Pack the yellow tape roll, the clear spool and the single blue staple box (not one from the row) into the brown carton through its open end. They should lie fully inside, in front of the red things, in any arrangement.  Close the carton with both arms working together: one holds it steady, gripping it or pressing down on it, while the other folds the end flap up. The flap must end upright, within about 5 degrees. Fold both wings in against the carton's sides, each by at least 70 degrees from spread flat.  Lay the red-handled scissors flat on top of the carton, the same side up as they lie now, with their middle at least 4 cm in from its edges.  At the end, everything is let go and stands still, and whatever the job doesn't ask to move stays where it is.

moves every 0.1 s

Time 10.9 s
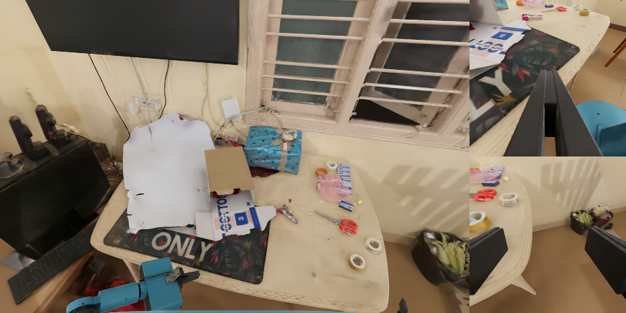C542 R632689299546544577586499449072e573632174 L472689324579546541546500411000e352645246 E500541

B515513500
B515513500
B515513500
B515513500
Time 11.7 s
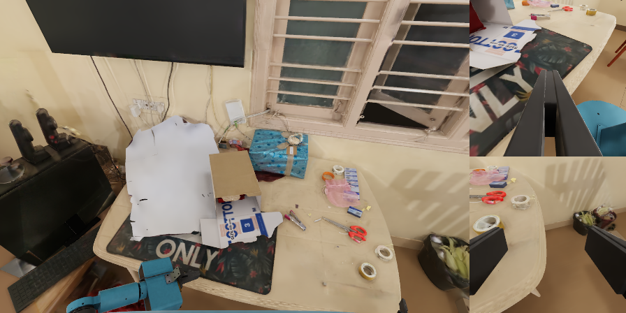C541 R631688298546544577586499449072e572630172 L470688323579546541546500411000e351644245 E500541

B515513500
B515513500
B515513500
B515513500
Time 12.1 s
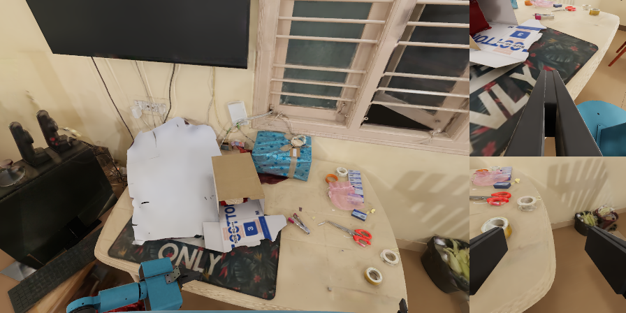C541 R629686297547544577585499448072e569628172 L468686323579546540545500411000e348642247 E500541

B515512500
B515512500
B515512500
B515513500
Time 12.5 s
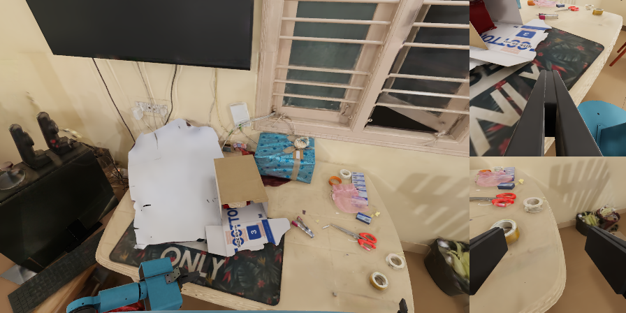C541 R632690298546544577586499450072e574632172 L471690322578546542547500412000e352646243 E500541

B515513500
B515513500
B515513500
B515512500
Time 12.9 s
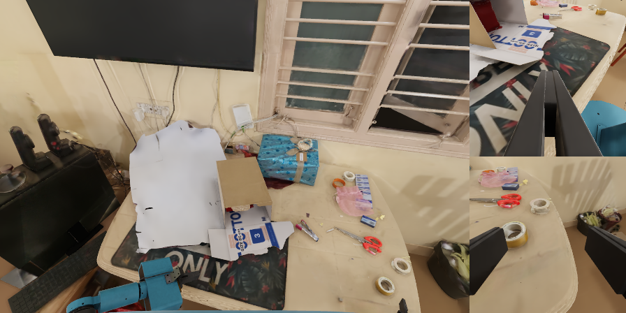C542 R631691296546544577586499449072e572633170 L470691321579546541546500411000e351647243 E500541

B515512500
B515512500
B515512500
B515513500
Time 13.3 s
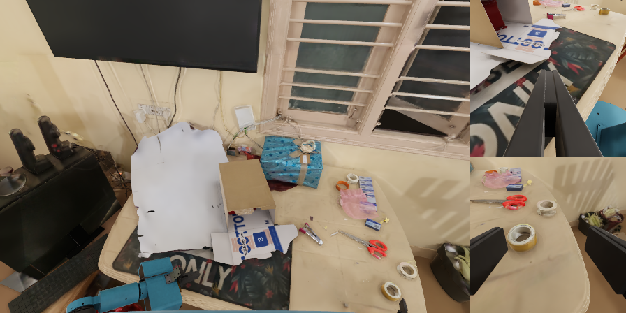C542 R633688300545544578587499450072e575630174 L472688323578546542547500412000e353644244 E500541

B515513500
B515513500
B515513500
B515512500
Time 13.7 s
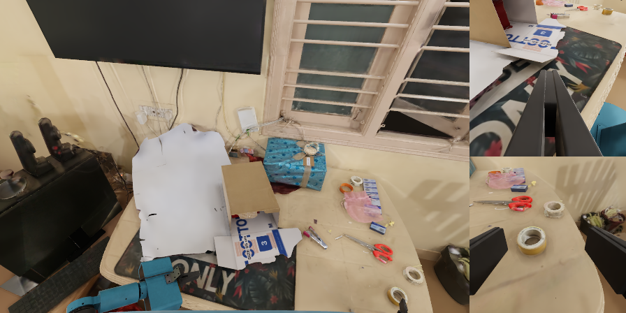C542 R630689296547544577585499448072e570632171 L470689322579546540545500411000e350645246 E500541

B515512500
B511509500
B508506500
B504503500
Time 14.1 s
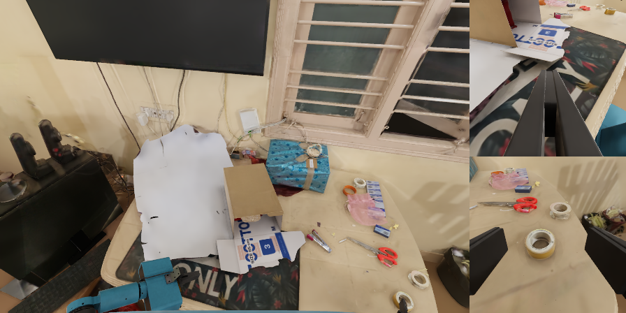C541 R638687299546544577586499449072e580630173 L477687322578546541547500412000e358643244 E500541

hold
hold
hold
R500510507
R500520514
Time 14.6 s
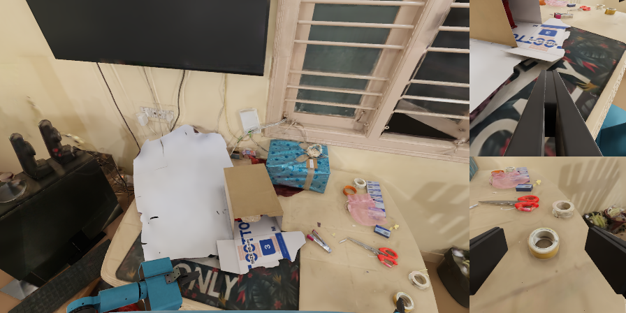C541 R637690301545544578586501449072e581631174 L477687322578546541547500412000e358643244 E500541

R502522516e533516509
R504520515e540514507
R505517514
R506514513
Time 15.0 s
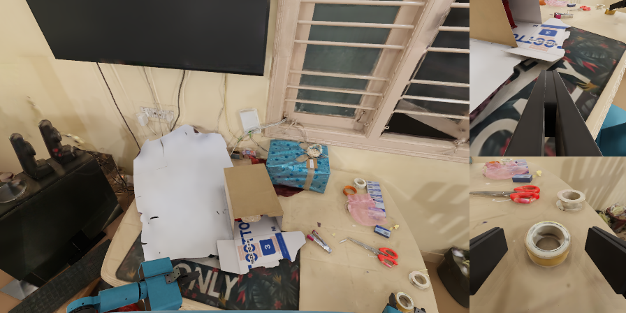C541 R639698306545544577586500449072e592637179 L477687322578546541547500412000e358643244 E500541

R507512512
R507511511e525508509
R504506506500499500472e522504504
R500502502500498500472
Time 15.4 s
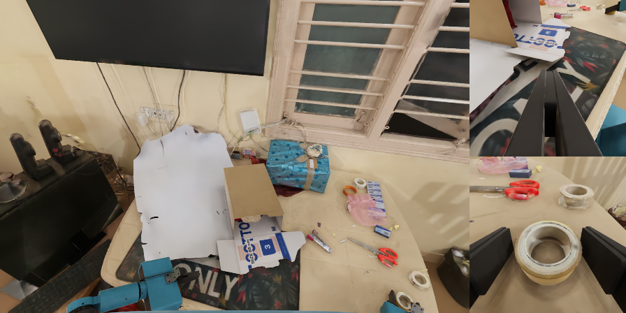C541 R641702310545544578587500450056e599640182 L477687322578546541547500412000e358643244 E500541

R500500500500500500484
R500500500500500500494
R500500500500500500494
R500500500500500500494
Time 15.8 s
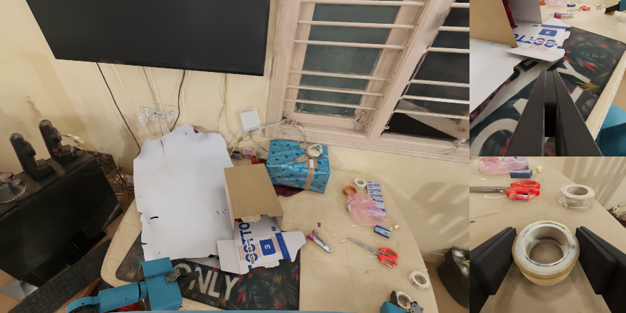C541 R641702310545544578587500450051e598640182 L477687322578546541547500412000e358643244 E500541

R500500500500500500504
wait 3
R500488500
R500477500
R487472508501497500500
R474471514500494500500e510497496
